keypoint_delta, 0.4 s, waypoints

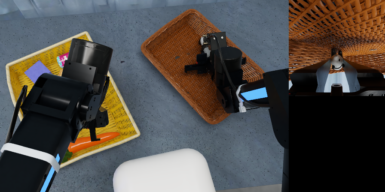R 192 783 406, -9 59 80, -99 1 -12, 26. L -108 577 204, -6 92 38, 12 38 -91, 49. Camera 821, 0 95 33, 100 0 0

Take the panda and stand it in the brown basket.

R500501500480501497531501504 L500500500500502496499498504
